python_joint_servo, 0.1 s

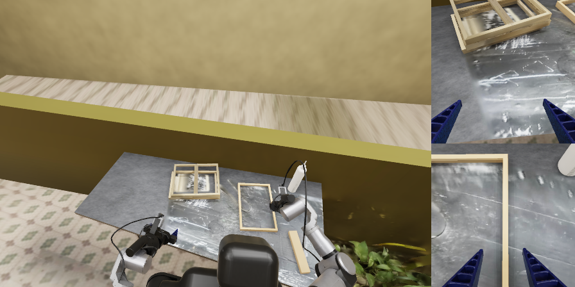R joints -49 -55 29 -93 -50 73 -58, 542 -272 111, 56 6 -82, 8 -100 -1, 51. L joints 25 36 26 -143 55 58 96, 345 313 154, 80 -22 -56, -28 -96 -1, 103. Camera -114 60 1245, 70 4 -71, 9 -100 3
right.servo_j([-0.855, -0.955, 0.514, -1.619, -0.870, 1.274, -1.019])
right.gripper.move(0.051)
left.servo_j([0.430, 0.633, 0.457, -2.501, 0.966, 1.020, 1.683])
left.gripper.move(0.103)

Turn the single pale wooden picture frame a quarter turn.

right.servo_j([-0.904, -0.925, 0.532, -1.547, -0.888, 1.308, -1.042])
